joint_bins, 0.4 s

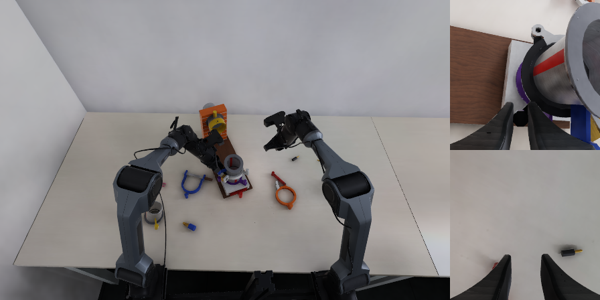R joints 11 118 -102 -2 62 -10, 459 -154 133, 28 5 -96, 46 -88 9, 25. L joints -18 118 -84 -37 56 65, 390 79 95, 3 -53 -85, -86 -44 24, 12. Camera -117 41 929, 57 2 -82, 3 -100 0

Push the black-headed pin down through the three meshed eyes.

124 137 121 125 134 70 66 128 128 128 128 128 128 0
